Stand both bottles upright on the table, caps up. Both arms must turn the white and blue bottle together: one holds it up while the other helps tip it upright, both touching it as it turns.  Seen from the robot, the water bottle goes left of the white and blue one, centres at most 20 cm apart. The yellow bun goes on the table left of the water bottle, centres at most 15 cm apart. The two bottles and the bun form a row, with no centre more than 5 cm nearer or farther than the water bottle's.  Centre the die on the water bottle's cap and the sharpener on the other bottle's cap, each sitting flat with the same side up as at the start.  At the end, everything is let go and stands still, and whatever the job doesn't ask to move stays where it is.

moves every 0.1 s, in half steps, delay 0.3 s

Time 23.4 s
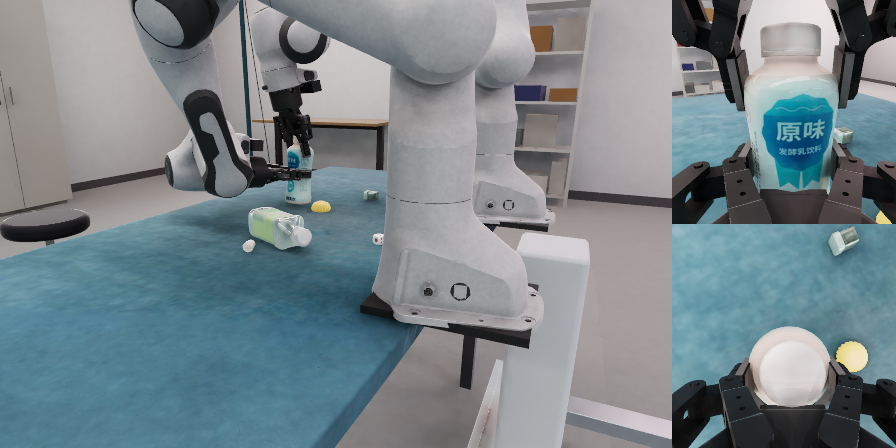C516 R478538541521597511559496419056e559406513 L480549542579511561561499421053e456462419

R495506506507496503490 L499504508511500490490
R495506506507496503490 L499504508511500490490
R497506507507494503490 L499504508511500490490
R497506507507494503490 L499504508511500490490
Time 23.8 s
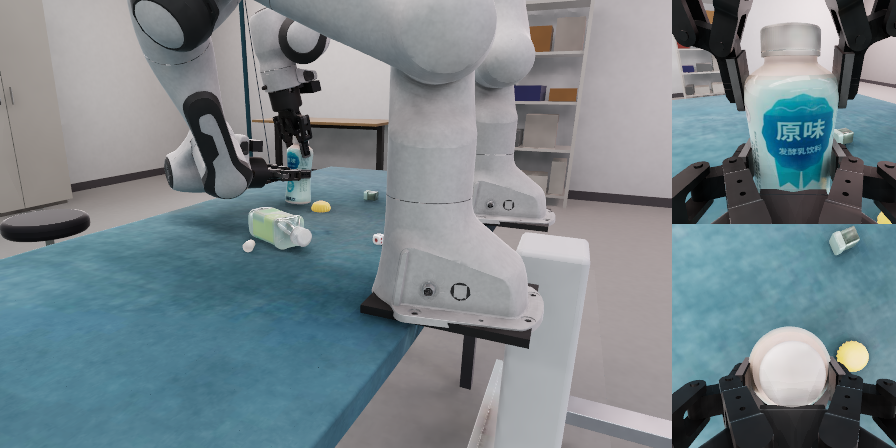C516 R478538541521597511559496419056e559406513 L479549542579510561561499421053e456463419

R497506507507494503490 L499504508511500490490
R497506507507494503490 L499504508509500491490
R497506507507494503490 L499504508507498494490
R498506505507494503490 L499504506
R498506505507494503490 L499504506
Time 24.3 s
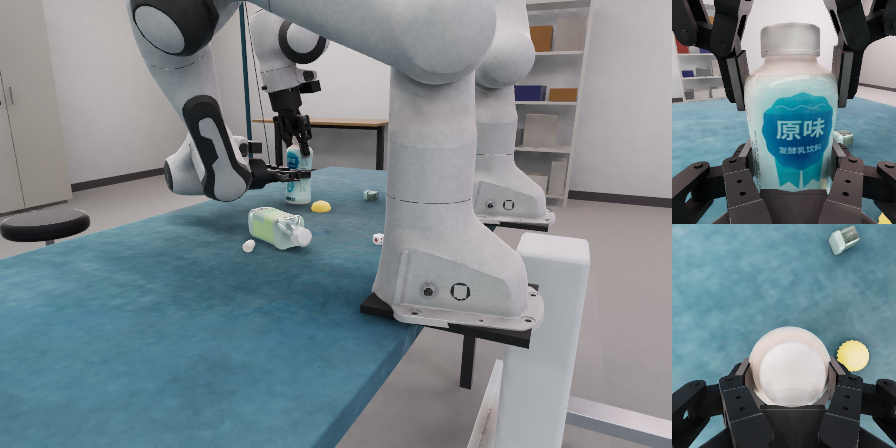C516 R478538541521597511558497419056e559406513 L479549542579507560560500420053e456465419

R498506505505494502490 L500504504
R500506504505494502490 L500504504
R500506504504494502490 L501504503
R498506504504494502490 L501504503
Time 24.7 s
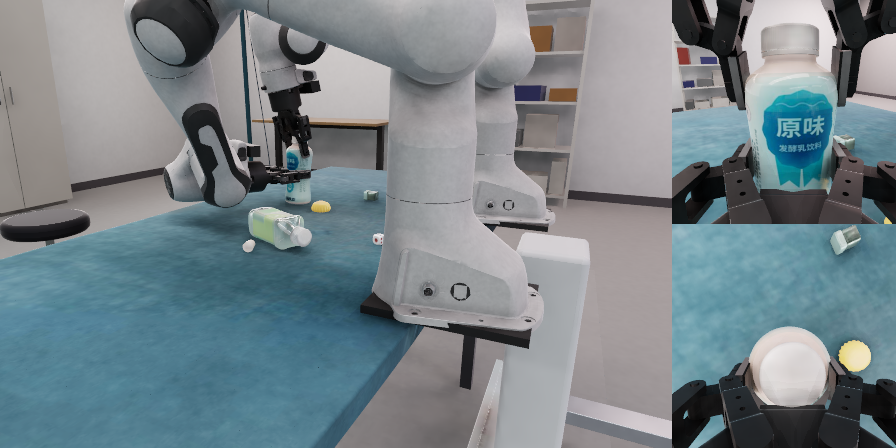C516 R477538542521597512558497419056e559406513 L479549543580502560560501420053e455468419

R498506504504494502529 L501504503497498501532
R498506504504494502529 L501504503497500501532
R499506502504494502529 L501504503496500500532
R498504504504494502524 L502506501496500500525
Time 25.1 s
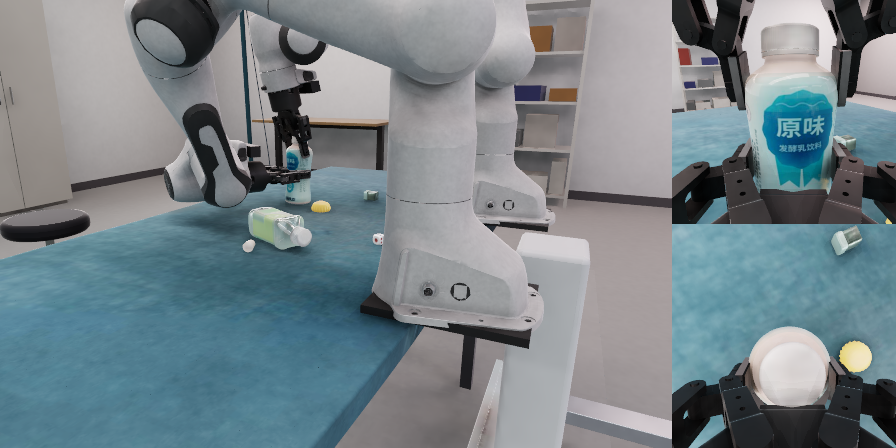C516 R477538542521597512559498419056e558407513 L479549543579502561561501421053e455468419

R495494502504496506512 L504506495496502500512
R493484501502498505500 L506504492
R496480500 L504504491
R499480497 L504504491
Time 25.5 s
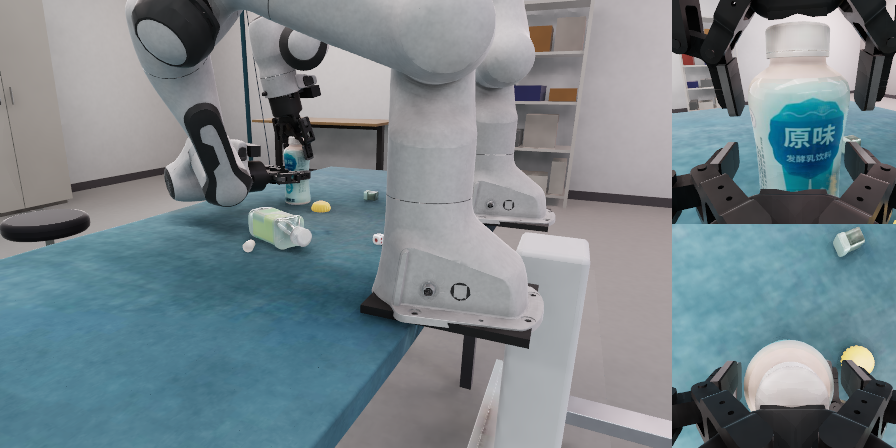C516 R478541542522597513560497420084e557407513 L479549544579503562562501421085e455468420

R501482498 L504504491
R503486497 L506502492
R505494498 L505500494
R510500498 L505500494
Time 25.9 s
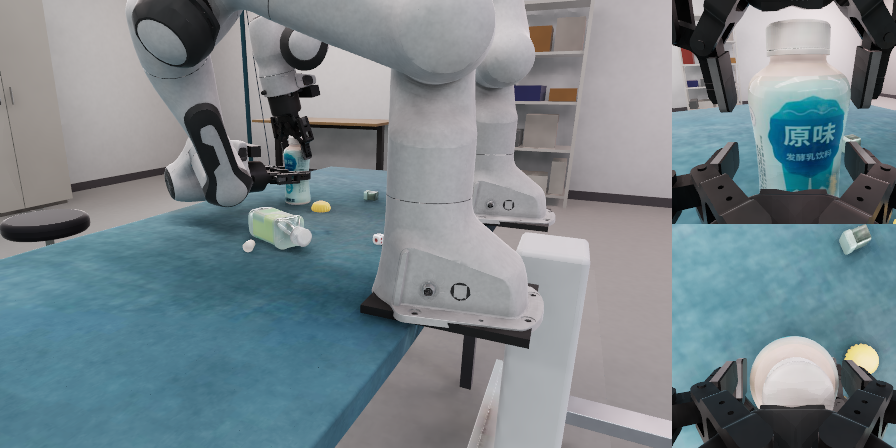C516 R477540542520597514561499421085e557407513 L479549544579503562562501421085e455468420

R504482495 L488496484
R498462495 L473492473
R499434493 L453480457
R499410493500498500500 L437468446
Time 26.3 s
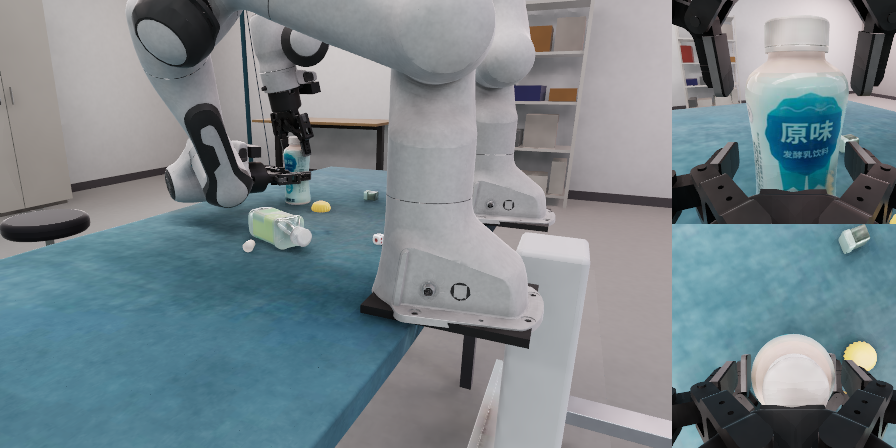C516 R477538542519597514561500421085e559406513 L479549544579503562562500421085e455468419

R501412494 L439466446
R514426498495482502500 L445454447501508513500
R528442501491468500500 L456446452498514525500
R546464505486454498500 L471434461497522536485
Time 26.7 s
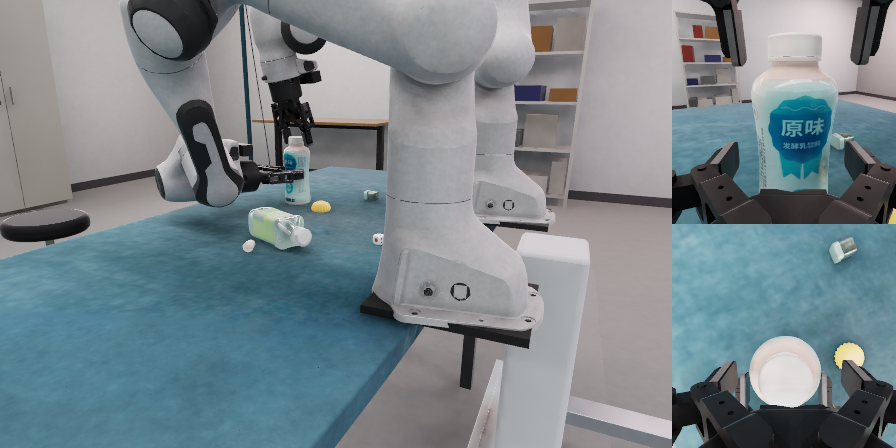C516 R478530541520597515560499420085e564405513 L474548540579503562562499421085e455465417

R559476509484448497500 L484424467494526543485
R568488510483446499465 L496416474495528546485
R569492511483444499465 L507416479494528548500
R568496510482444501465 L519420482494528548500
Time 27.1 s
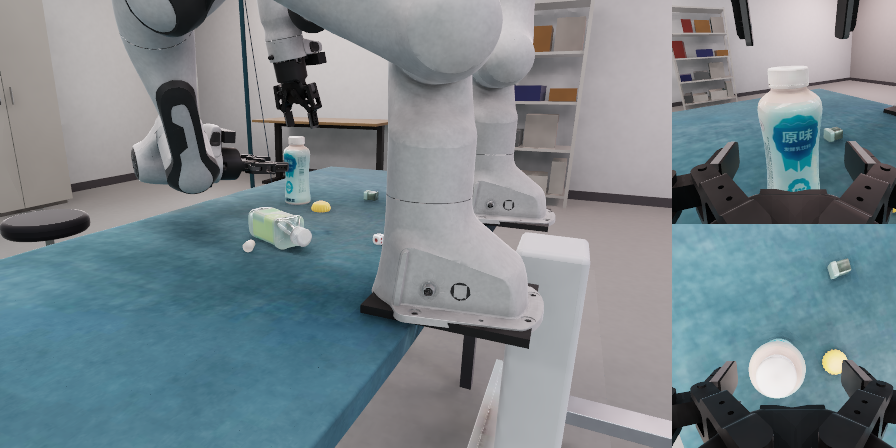C516 R480521541518597515568498427085e573403512 L467542534580509559559504419084e456459414

R566498510481444503480 L525426483492526547500
R563498511481444503494 L533432480492526547500
R561500512481444504500 L537436475492526547500
R561500512482444505500 L546446470494526548500
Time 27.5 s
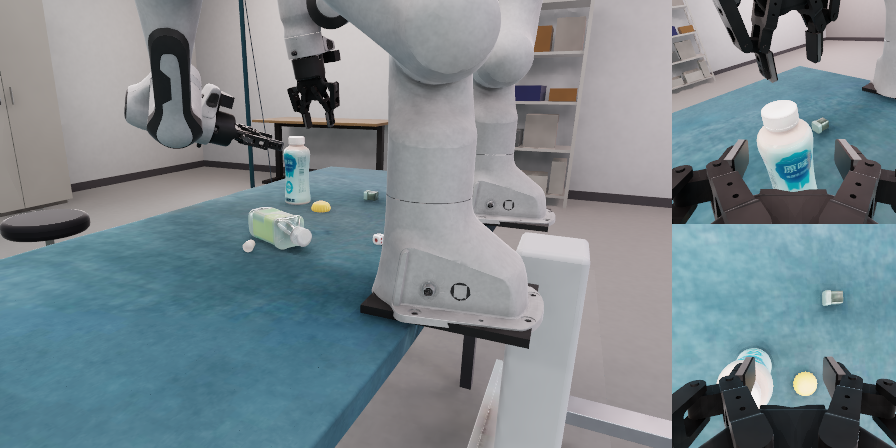C516 R491520543518598512585491447056e583402512 L465529532583528548546514412070e462445415

R559500511482442505500 L554454467494526548500
R559500511482442505500 L563470462493526550500
R559500509482444505500 L570484461495526550500
R559504509481444504500 L573502460494526552500
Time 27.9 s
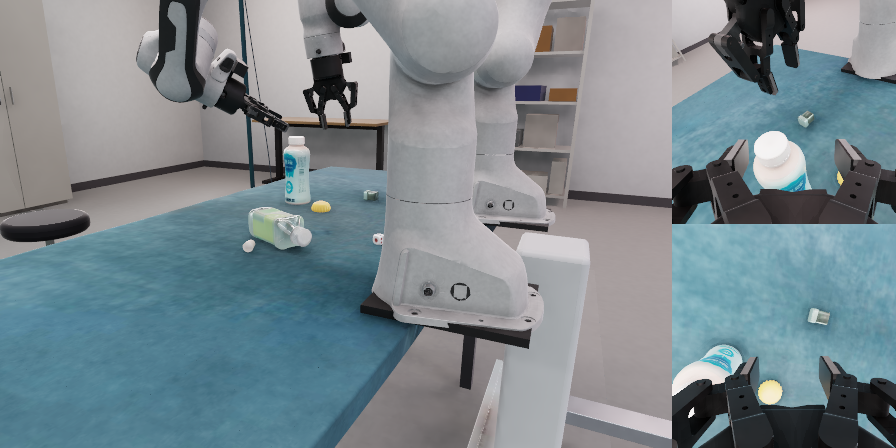C516 R501520544516598508595486472050e593402512 L470518531580547537531520407070e473431416

R559510509481444504500 L573516460496528553500
R558518508481444504500 L565534461499528552500
R556524507481444503500 L558548462499528552500
R548536506481444503500 L545564468499530552500
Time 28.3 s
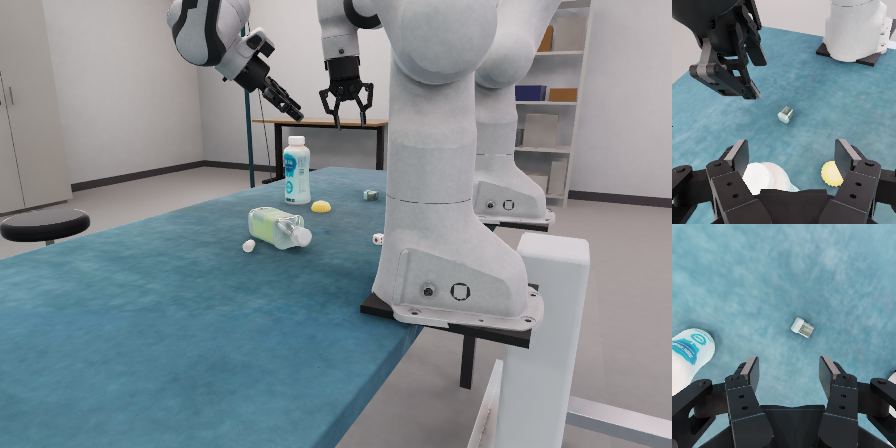C516 R511521546514599505599486503050e605404513 L482513527571567524513522403070e488418416

R540544505481444503500 L535574472498530549500
R527552503481444504500 L521580478498530549500
R516558503481444504500 L511582485499530548500
R504564500481444504500 L501584492499528546500
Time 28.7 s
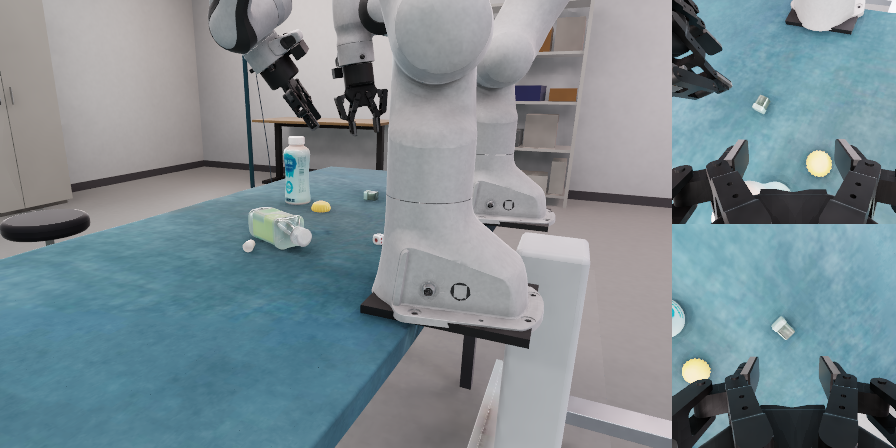C516 R521525548515599501594486530050e611406514 L491519522555582515496520402070e500411417

R496568500481444503500 L495584496498526545500
R490574502483444499500 L494584499498526545500
R488576508486446498500 L497584503496526542500
R488558512491460496500 L501564507499518528500
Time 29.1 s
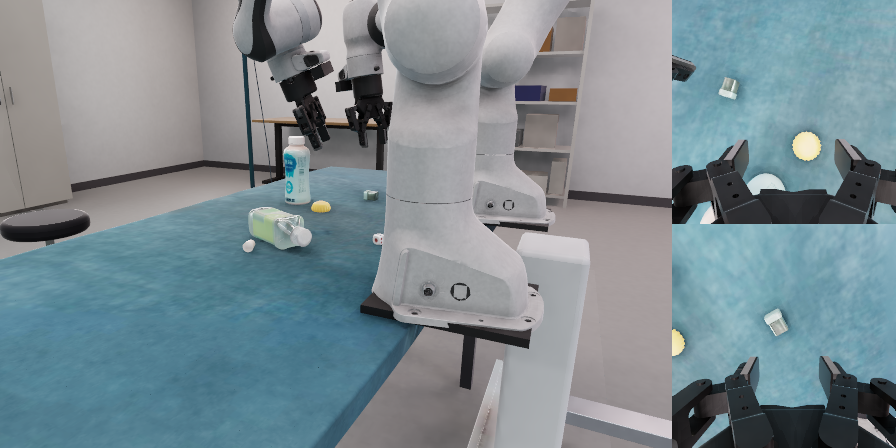C516 R525532548513599495583491555050e611406516 L493531520535594507477515404070e505410420

R489554515491464496500 L504562511499516522500
R487548514491466496500 L500560511500516520500
R485544515490468498500 L495558511501516522500
R482536516492476499500 L500550511502514516500
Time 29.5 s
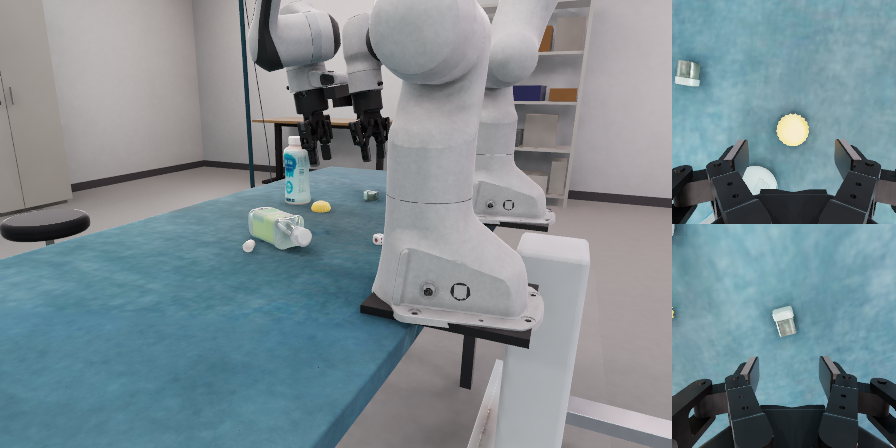C516 R526541546515599492568495573050e603405520 L493540519514599501465506407070e506411423

R482532516494484499500 L504546511500510509500
R481530518494490499500 L504540511502506505500
R482528516496492500500 L501538512501506503500
R482528516496494500500 L501536512501504503500
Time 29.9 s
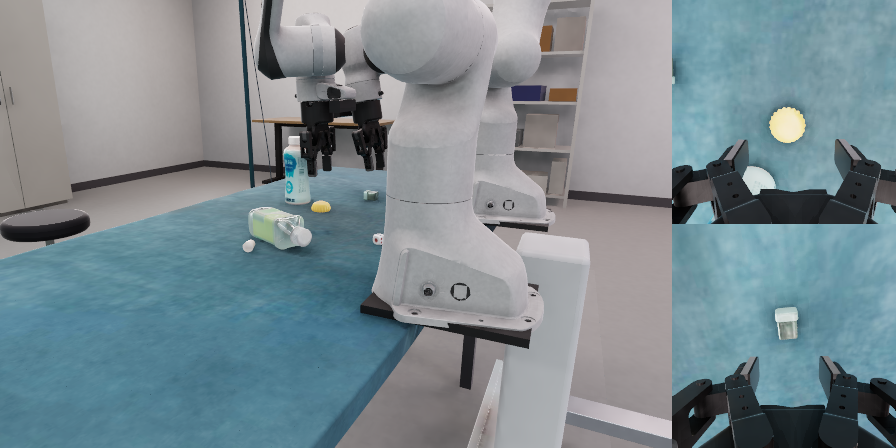C516 R526547546517598492556497583050e596403522 L492547519504600500458501409070e505413427

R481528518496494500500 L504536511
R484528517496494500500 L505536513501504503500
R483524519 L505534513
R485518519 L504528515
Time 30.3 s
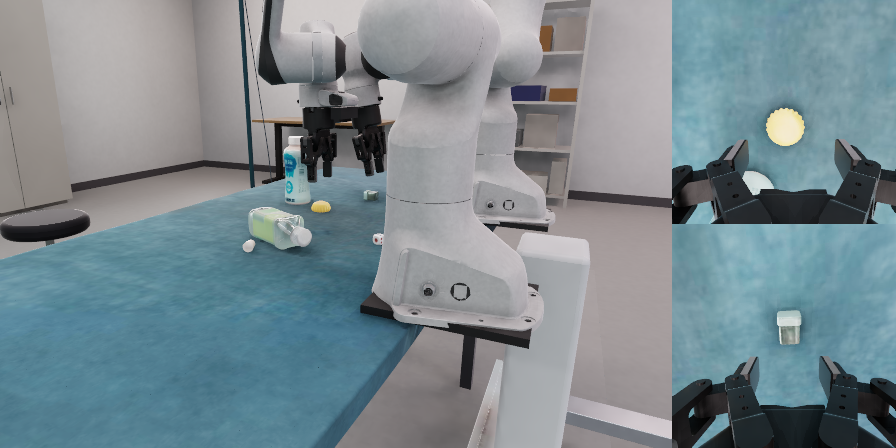C516 R526550546518598491553499585050e591403522 L492550518501600499457500410070e504414429

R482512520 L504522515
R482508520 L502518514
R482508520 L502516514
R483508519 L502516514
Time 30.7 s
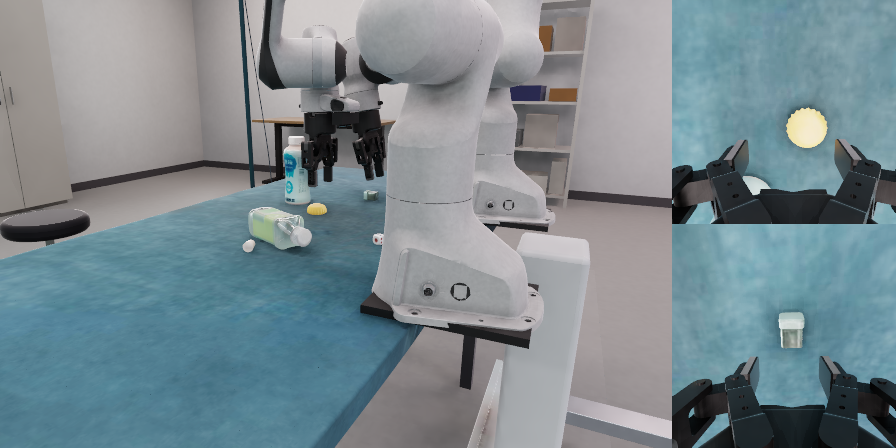C516 R526552546518598490551499586050e587403522 L492552518500600499457499410070e504415430

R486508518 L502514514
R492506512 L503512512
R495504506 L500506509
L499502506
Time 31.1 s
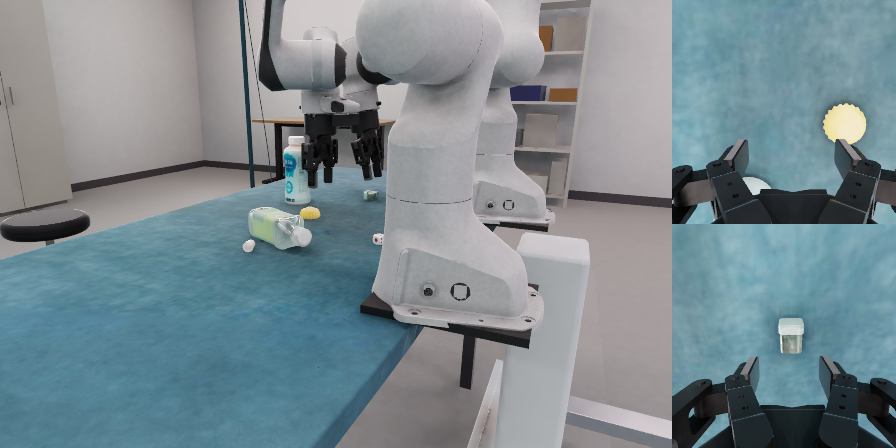C516 R525552547517598489551500586050e585403522 L492553518499600499456499410070e503415430

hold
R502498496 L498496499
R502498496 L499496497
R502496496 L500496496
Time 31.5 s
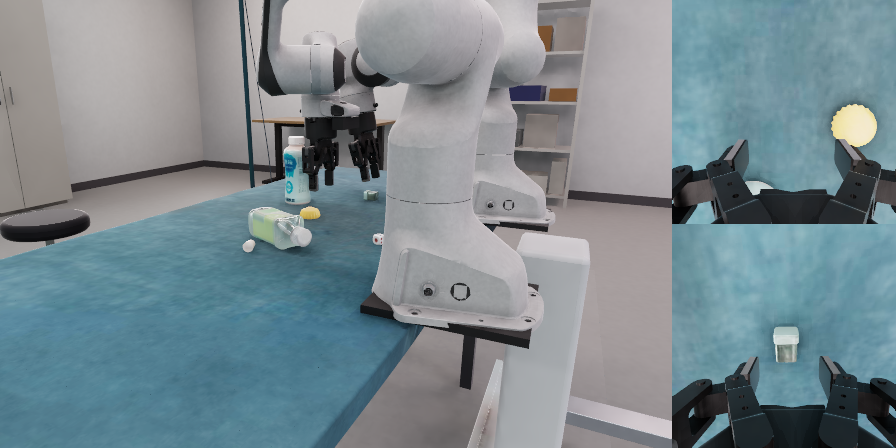C516 R524554549519598490551499586050e581403522 L493555520501600500455500410070e501417432

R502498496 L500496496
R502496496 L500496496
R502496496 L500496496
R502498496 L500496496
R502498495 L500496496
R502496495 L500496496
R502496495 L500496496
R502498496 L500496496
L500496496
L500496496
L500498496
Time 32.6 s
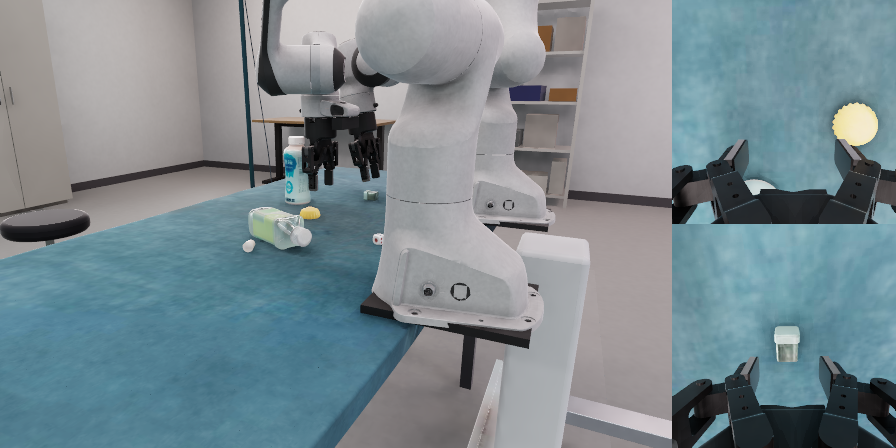C516 R524553548518598490551499586050e581403522 L492555520501600500455500410070e501417432

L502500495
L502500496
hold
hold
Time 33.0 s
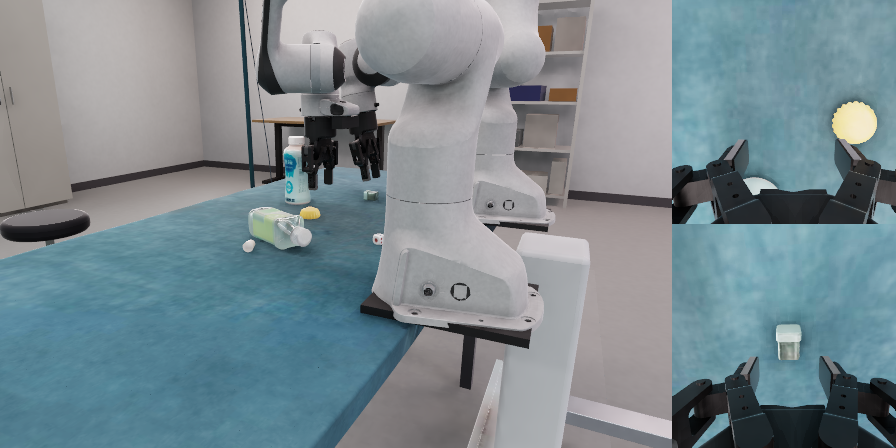C516 R524553548518598489551500586050e582403522 L492554520500600500455500410070e502417432

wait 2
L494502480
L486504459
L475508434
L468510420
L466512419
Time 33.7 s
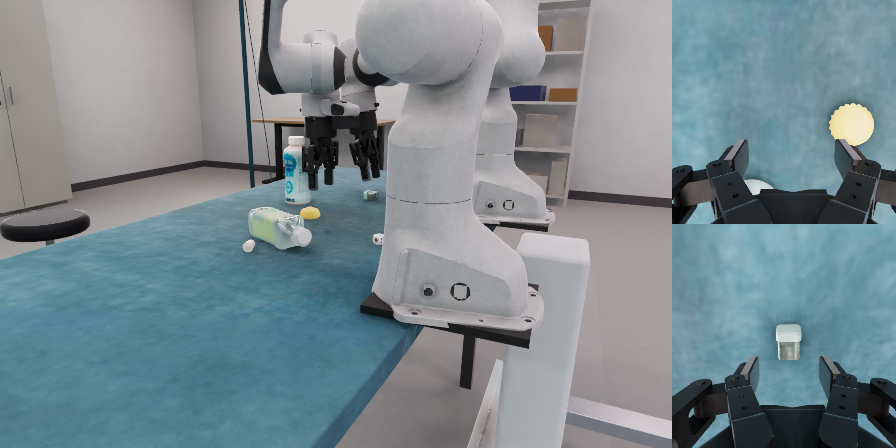C516 R524553548518598489551500586050e582403522 L492555519500600499455499410070e502416431

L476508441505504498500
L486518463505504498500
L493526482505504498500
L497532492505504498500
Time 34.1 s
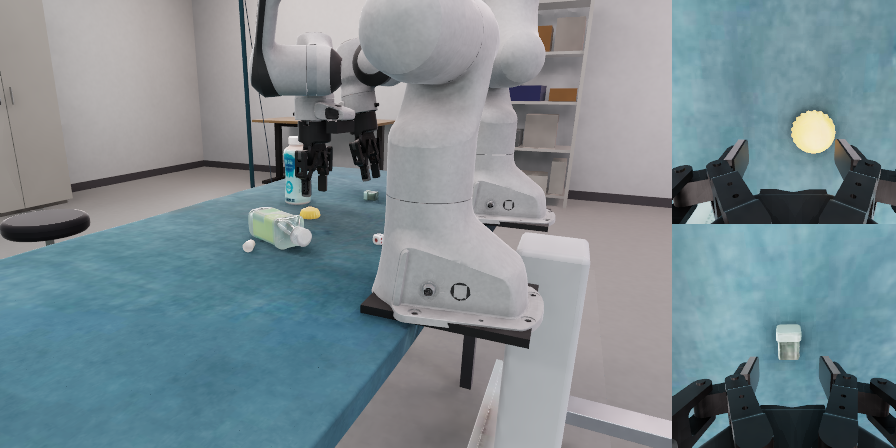C516 R524553548518598489551500586050e582403522 L488557508499600498457497410070e503414428

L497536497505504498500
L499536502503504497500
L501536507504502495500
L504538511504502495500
